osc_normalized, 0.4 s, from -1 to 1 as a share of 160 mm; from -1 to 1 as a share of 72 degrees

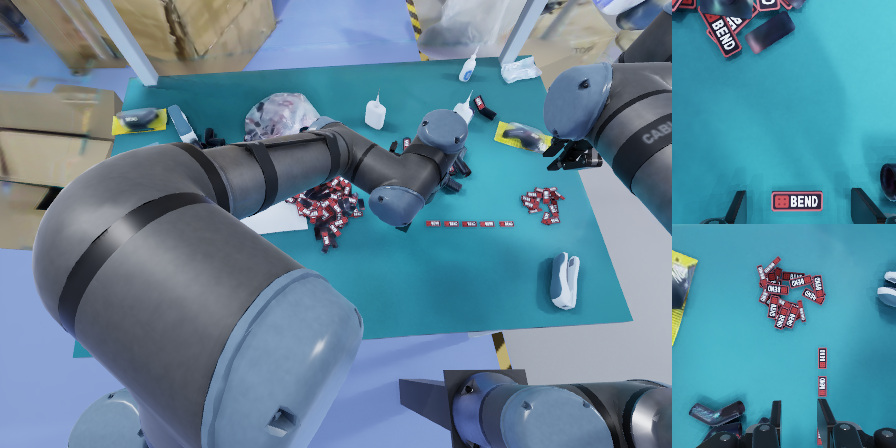R 449 -417 205, 0 1 -100, -100 0 0, 28. L 425 -174 12, 0 -1 -100, 91 -42 0, 71. Camera 82 -2 761, 39 0 -92, -1 -100 0

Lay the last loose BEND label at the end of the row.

[0.000, 0.000, 0.000, 0.000, 0.000, 0.000, 0.37, -0.010, -0.005, 0.002, 0.000, 0.000, -0.007, -0.58]
